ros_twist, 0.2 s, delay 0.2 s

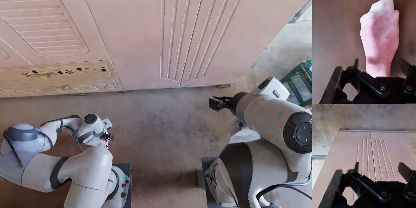R 247 -202 805, 50 1 -86, -1 100 0, 88. L 262 403 34, -19 3 -98, 23 97 -1, 88. Camera 31 47 1445, 31 -1 -95, -7 -100 -1

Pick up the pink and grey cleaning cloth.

right_twist: {linear: {x: 0.000, y: 0.000, z: 0.000}, angular: {x: 0.00, y: 0.00, z: 0.00}}
right_gripper: {position: 0.088}
left_twist: {linear: {x: -0.001, y: 0.001, z: -0.029}, angular: {x: 0.00, y: -0.01, z: -0.01}}
left_gripper: {position: 0.088}
